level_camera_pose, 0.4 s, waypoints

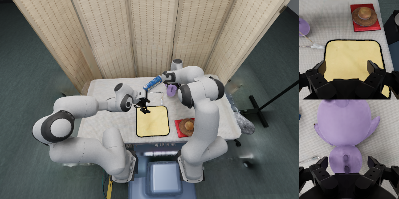R 203 1046 790, 1 100 0, 95 -1 -32, 85. L -16 942 525, 57 82 2, 3 0 -100, 85. Camera 1135, -1 85 53, 100 1 0
R551761447501600500595499468085 L496736381557582502503500400085

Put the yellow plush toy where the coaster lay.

R550770450500600499594500467085
